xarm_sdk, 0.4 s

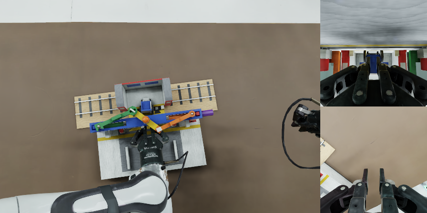R 494 -384 259, 0 0 -100, -59 -81 0, 20. L 518 49 87, 89 12 -43, -13 99 1, 16. Camera 454 15 873, 15 -1 -99, 0 -100 1
right.set_servo_cartesian([494.3, -383.7, 258.8, -180.0, -0.2, -36.1])
right.set_gripper_position(192)
left.set_servo_cartesian([517.7, 48.8, 87.2, 179.1, 64.5, -173.4])
left.set_gripper_position(153)

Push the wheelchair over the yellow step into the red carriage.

right.set_servo_cartesian([494.3, -383.7, 258.6, -180.0, -0.2, -36.1])
right.set_gripper_position(189)
left.set_servo_cartesian([543.8, 54.2, 87.8, 178.7, 64.8, -173.7])
left.set_gripper_position(155)
